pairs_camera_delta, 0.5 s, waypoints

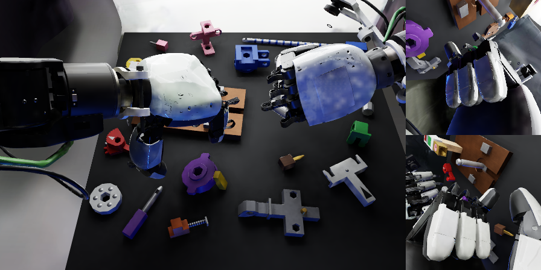R 127 -66 522, -19 37 91, 91 -29 31, 16, tips 40 93 66, 43 51 71, 23 74 5, 38 72 -9, 49 71 -26. L -24 20 477, 31 82 49, 83 -48 28, 73, tips 30 -121 77, 31 -22 80, 17 -76 7, 31 -76 -4, 42 -80 -24. Camera 463, -3 -56 -83

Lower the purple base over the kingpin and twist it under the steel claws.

R: position x=-3 y=+0 z=+0 rotation rx=-0.1 ry=-0.2 rz=+0.0 grip=+6 thumb thumb_x=+0 thumb_y=+0 thumb_z=+0 index index_x=+0 index_y=+1 index_z=+0 | L: position x=+3 y=+1 z=+3 rotation rx=-2.2 ry=-0.7 rz=-2.1 grip=-2 thumb thumb_x=+0 thumb_y=+0 thumb_z=+0 index index_x=+0 index_y=+0 index_z=+0
